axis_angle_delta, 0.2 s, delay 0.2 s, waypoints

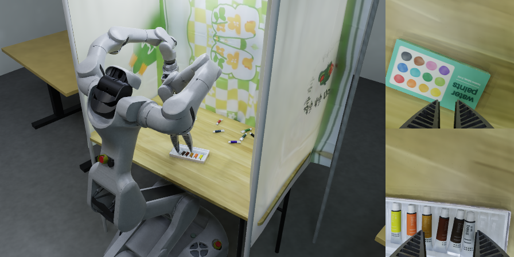R 381 46 29, 10 -22 -97, -39 89 -24, 61. L 619 315 112, 15 0 -99, -33 94 -4, 19. Camera -808 -994 1235, 64 53 -56, 64 -77 0

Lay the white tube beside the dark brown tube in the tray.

right position: 0.0 0.0 4.0; rotation: 0.46 0.06 -0.89 0.1; gripper: 6.2
left position: 0.0 0.1 -0.1; rotation: 0.18 0.87 0.46 0.1; gripper: 1.9
